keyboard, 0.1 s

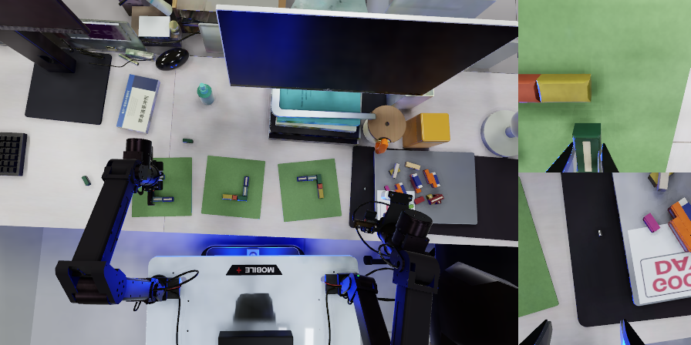R 355 815 -43, 7 91 41, 98 1 -18, 44. L -292 920 72, 0 100 3, -2 -3 100, 14. Camera 958, 3 100 9, 100 -3 0

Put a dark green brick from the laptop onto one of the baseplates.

R> r1 L> x14
